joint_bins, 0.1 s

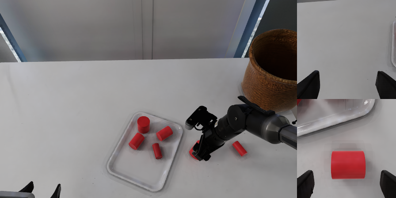R joints 23 97 -55 13 40 -39, 312 -152 80, 17 20 -96, 75 -66 -1, 80. L joints -6 1 2 1 28 -3, 169 288 138, 90 -5 -42, -9 -99 -7, 69. Camera -13 28 730, 62 -1 -79, -2 -100 0

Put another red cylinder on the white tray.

128 135 131 132 119 124 207 128 128 128 128 128 128 178
